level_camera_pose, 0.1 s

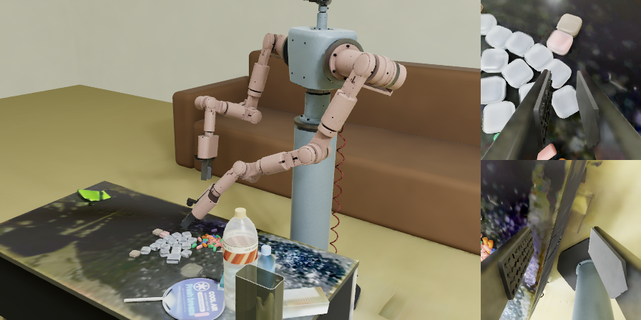R -151 791 1950, -7 97 -23, 28 24 93, 50. L -218 879 1677, -66 75 7, 12 1 99, 20. Camera 943, 0 34 94, 100 0 0
R462698738493597477528524593050 L446720669434575507512501599020

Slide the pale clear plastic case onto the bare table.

L446722669435575508512500599000
